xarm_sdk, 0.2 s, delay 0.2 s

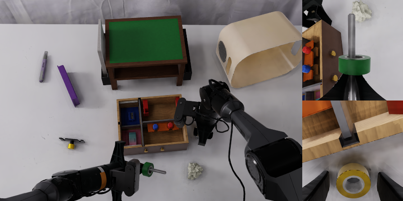R 382 -144 15, 0 0 -100, 97 -22 0, 58. L 232 45 83, 37 -69 -63, -84 4 -54, 7. Camera -9 8 972, 45 1 -89, 2 -100 0
right.set_servo_cartesian([382.0, -144.3, 15.0, 180.0, 0.0, 77.1])
right.set_gripper_position(496)
left.set_servo_cartesian([232.0, 45.3, 83.3, -139.3, -34.1, -118.8])
left.set_gripper_position(62)

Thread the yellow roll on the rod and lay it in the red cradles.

right.set_servo_cartesian([380.9, -144.4, 13.7, 180.5, 0.1, 77.6])
right.set_gripper_position(138)
left.set_servo_cartesian([232.0, 45.3, 83.0, -139.4, -34.1, -118.7])
left.set_gripper_position(0)
